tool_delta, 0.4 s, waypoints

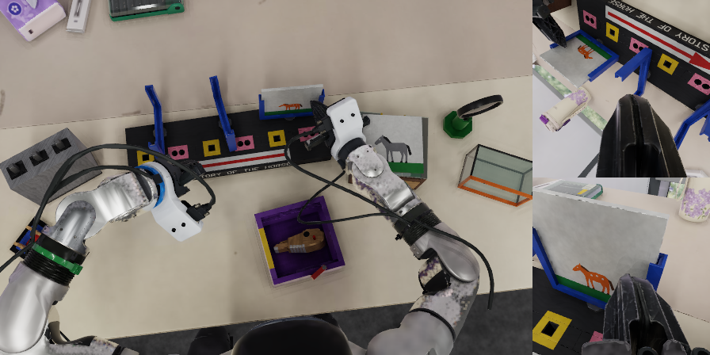R 86 863 382, -49 27 83, 86 0 51, 0. L -106 777 240, 46 75 46, -75 61 -25, 0. Camera 958, 0 96 28, 100 0 0

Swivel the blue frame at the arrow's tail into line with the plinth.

R503502500499501500500 L500500500500500500500
